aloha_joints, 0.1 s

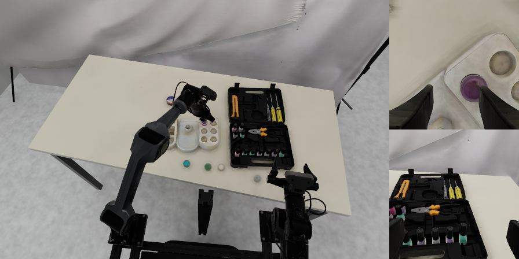R joints -6 -2 0 -2 23 1, 175 -314 188, 96 -19 -23, -19 -98 2, 100. L joints -25 140 -124 -2 65 13, 464 -2 81, 17 -15 -97, -67 -74 0, 43. Camera -132 15 962, 51 1 -86, 0 -100 -2
[-0.444, 2.439, -2.164, -0.043, 1.138, 0.231, 0.43, -0.108, -0.037, -0.007, -0.031, 0.395, 0.015, 1.00]

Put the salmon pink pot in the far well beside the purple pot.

[-0.362, 2.383, -2.043, -0.060, 1.001, 0.200, 0.44, -0.108, -0.037, -0.007, -0.031, 0.395, 0.015, 1.00]
